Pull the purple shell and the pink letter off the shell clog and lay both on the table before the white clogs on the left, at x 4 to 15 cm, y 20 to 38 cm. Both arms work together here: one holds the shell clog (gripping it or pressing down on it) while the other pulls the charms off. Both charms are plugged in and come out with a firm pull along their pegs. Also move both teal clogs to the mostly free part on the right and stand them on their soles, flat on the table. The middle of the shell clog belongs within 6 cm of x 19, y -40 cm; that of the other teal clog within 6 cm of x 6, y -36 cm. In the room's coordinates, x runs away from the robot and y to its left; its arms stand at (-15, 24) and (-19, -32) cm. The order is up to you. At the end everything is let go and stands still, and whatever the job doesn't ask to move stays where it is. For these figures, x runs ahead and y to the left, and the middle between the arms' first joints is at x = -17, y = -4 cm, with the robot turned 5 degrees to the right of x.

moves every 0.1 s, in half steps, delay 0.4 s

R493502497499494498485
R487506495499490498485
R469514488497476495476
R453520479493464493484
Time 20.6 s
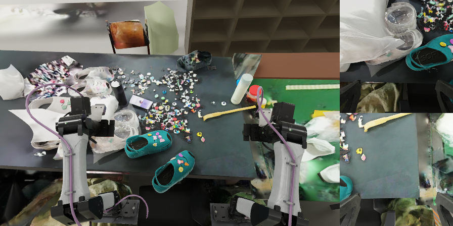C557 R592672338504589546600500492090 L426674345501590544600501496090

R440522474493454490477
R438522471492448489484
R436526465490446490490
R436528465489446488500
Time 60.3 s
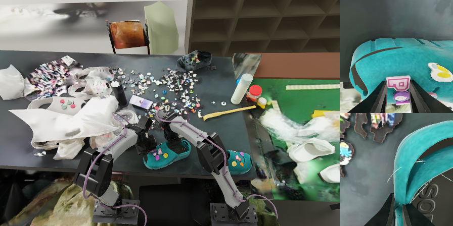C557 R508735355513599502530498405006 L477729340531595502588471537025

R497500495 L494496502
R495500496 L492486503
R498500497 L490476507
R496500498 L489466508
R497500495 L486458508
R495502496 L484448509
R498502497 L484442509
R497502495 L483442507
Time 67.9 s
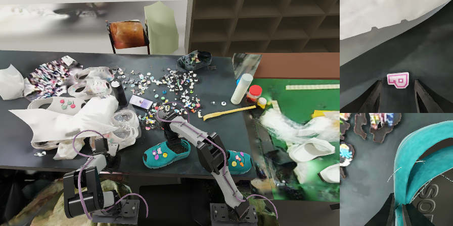C557 R508735355512599502527499404006 L422748332500596529600502495039

L507512493
L505508497
L504504499
L504502499
L504502499
L504502499
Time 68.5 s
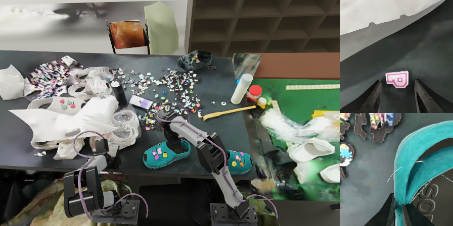C557 R508735355512599502527499404006 L423749332500596529600501495039

L504502499
L504502499
L504502499
L503502498
L503502498
L503502498
hold
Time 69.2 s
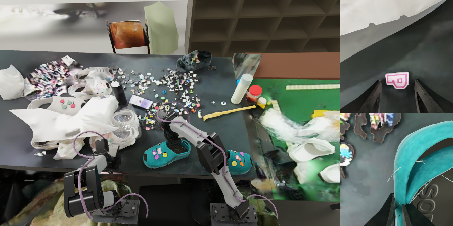C557 R508735355512599502527499404006 L423749332500596529600501495039

L503492498
L503482498
L508454497
L510428500
L523408505
L536408499504498499500
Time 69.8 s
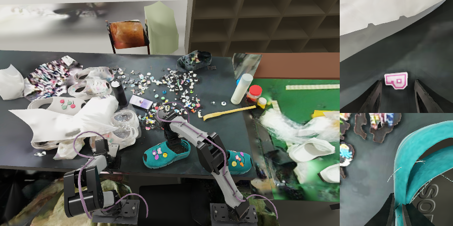C557 R508735355512599502527499404006 L423749332501596529600501495039

L535436487
L540446477494494499500
L547444479496492501500
L544444486500492500500
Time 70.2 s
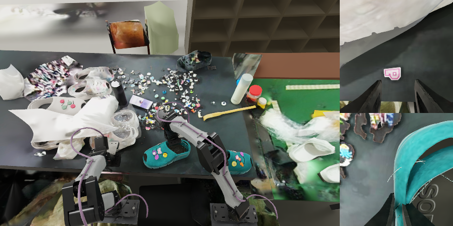C557 R508735355512599502527499404006 L426739333502595532600500494039

L546438489504490502500
L547438486504486502500
L537448491504488502500
L539450492506486501500
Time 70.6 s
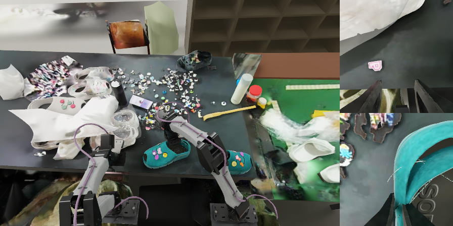C557 R508735355512599502527499404006 L435732331505595531600498492039

L542456490505484504500
L559460490507488503500
L564464494511486502500
L561470496511482502500
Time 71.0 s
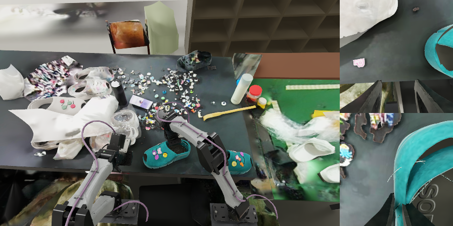C557 R508735355512599502527499404006 L444725329506594533600497492039

L565472498511480502500
L567472501511480502500
L570470502514480500500
L546472506514480500500
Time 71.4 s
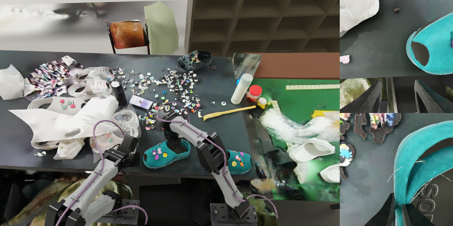C557 R508735355512599502527499404006 L456721326506594534600496491039

L543476512514480500500
L540480515513482501500
L545482515513486501500
L535482515514490500500
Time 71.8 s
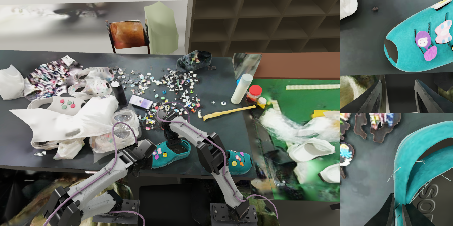C557 R508735355512599502527499404006 L469720324506593535600497492039

L524486520514490500500
L519490523513490501500
L519494523512492499500
L519492523512494499500
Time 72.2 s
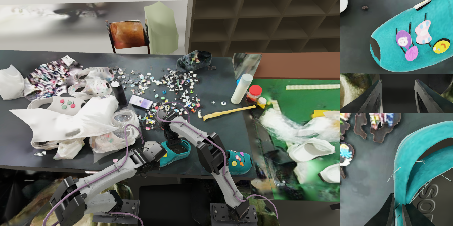C557 R508735355512599502527499404006 L477720323504593536600497497039

L518490522512496499500
L512488521512496499500
L511490519510498500500
L511490522510498500500
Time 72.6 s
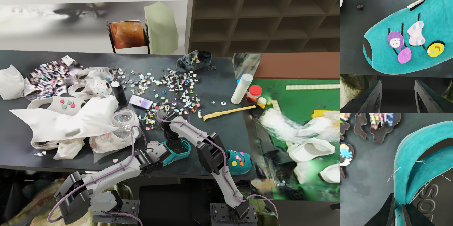C557 R508735355512599502527499404006 L480722323503593537600497500039

L509494520511498502500
L507492517510498503500
L503486515511498502500
L500486514510498503500
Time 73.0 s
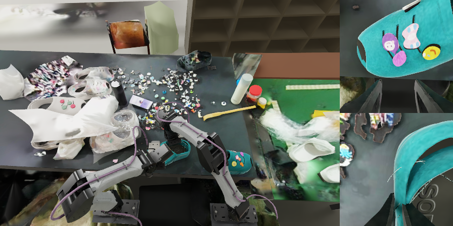C557 R508735355512599502527499404006 L481723324504592538600496500039

L499484513510498503500
L499486513510498503500
L499486513510498503500
L499486513510498503500
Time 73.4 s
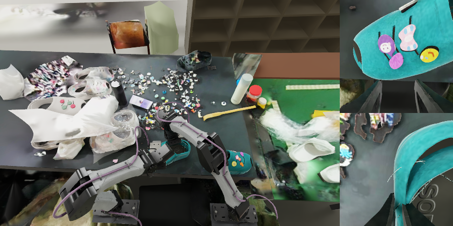C557 R508735355512599502527499404006 L483724325504592539600496500039

L498486511510498503500
L498486511507498503500
L498486511507498503500
L500488510506498501500
L500488510506498501500
L500488510506498501500
L500488510506498501500
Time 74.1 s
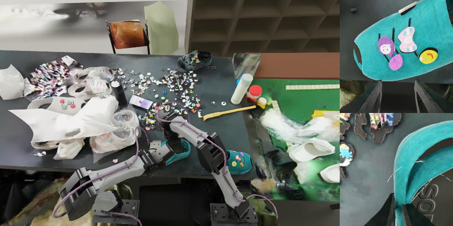C557 R508735355512599502527499404006 L483724325503592540600496501039

L500488510506498501500
L499488508
L499492506
L497496502
L498496501
hold
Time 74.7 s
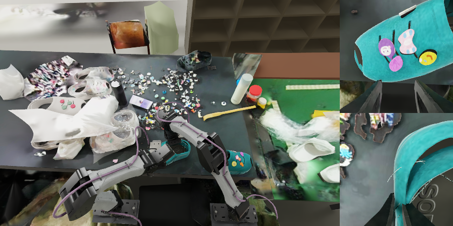C557 R508735355512599502527499404006 L483723326503591541600496501039

hold
hold
hold
hold
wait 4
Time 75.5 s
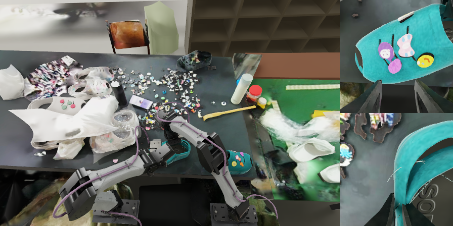C557 R508735355512599502527499404006 L483722327503591542600496501039

hold
L498506504500502500500
L496510508500504500500
L495518513500508500500
L493526515500510500500
L492532513498512501500
L495530503497512502500
L500530503496510501500
L501530502496508501500
L498534501494506499500
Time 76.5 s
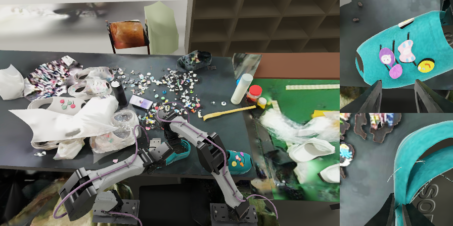C557 R508735355512599502527499404006 L482723329504590544600496500039

L499532498494506499500
L499530498494506499500
L499528498496506501500
L498526497496506501500
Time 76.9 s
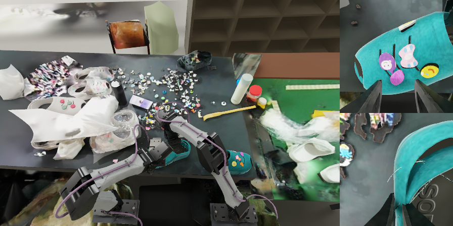C557 R508735355512599502527499404006 L482725331504590544600497498039

L497524495496506501500
L495522493496504501500
L497520492493504500500
L495520493493504500500
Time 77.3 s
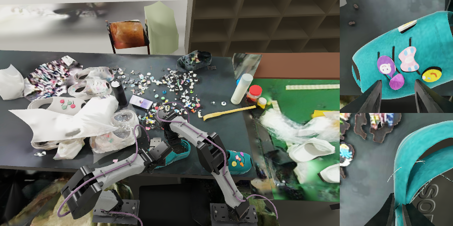C557 R508735355512599502527499404006 L482726332505590544600496497039

L495520493494504502500
L497518492494504502500
L497518492496504501500
L497518492496504501500
